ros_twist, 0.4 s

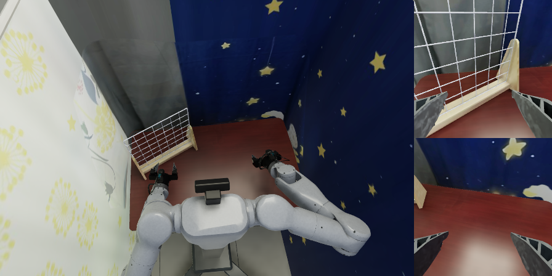R 363 -283 209, 79 21 -58, 25 -97 -1, 78. L 348 212 186, 93 -9 -35, -8 -100 2, 78. Camera -194 33 1385, 50 -3 -87, -8 -100 -1

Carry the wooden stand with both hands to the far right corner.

right_twist: {linear: {x: 0.043, y: 0.136, z: 0.006}, angular: {x: 0.01, y: -0.03, z: 0.09}}
right_gripper: {position: 0.078}
left_twist: {linear: {x: 0.009, y: 0.059, z: 0.003}, angular: {x: -0.03, y: 0.17, z: 0.20}}
left_gripper: {position: 0.078}
